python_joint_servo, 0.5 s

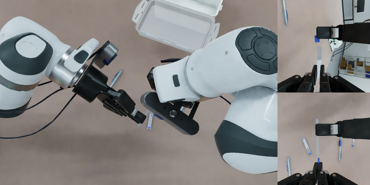R joints 66 -1 -8 -146 -4 168 -89, 297 -59 171, 24 33 -91, 44 80 40, 3. L joints 25 57 -77 -137 -42 165 36, 235 -11 164, -44 -80 -40, -24 -32 92, 10. Camera 0 -3 799, 43 -1 -90, 0 -100 1
right.servo_j([1.154, -0.019, -0.137, -2.543, -0.072, 2.939, -1.552])
right.gripper.move(0.003)
left.servo_j([0.440, 1.003, -1.349, -2.398, -0.739, 2.872, 0.631])
left.gripper.move(0.010)

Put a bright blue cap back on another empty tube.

right.servo_j([1.156, -0.023, -0.134, -2.549, -0.070, 2.939, -1.557])
right.gripper.move(0.000)
left.servo_j([0.440, 1.002, -1.346, -2.400, -0.736, 2.875, 0.632])
left.gripper.move(0.009)
